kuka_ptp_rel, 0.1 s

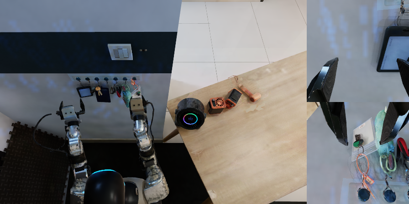R joints -49 5 -5 -29 2 73 -14, 408 -103 259, 99 -1 -11, 1 100 0, 44. L joints -40 18 12 -5 -3 35 -2, 447 213 226, 100 8 5, 8 -99 -11, 80. Camera -56 -124 1121, 45 -5 -89, -13 -99 -1

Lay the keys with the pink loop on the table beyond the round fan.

R: GRIP(44.1)
L: PTP_REL {A1 -0.08, A2 0.00, A3 0.03, A4 -0.05, A5 0.03, A6 0.08, A7 -0.04}
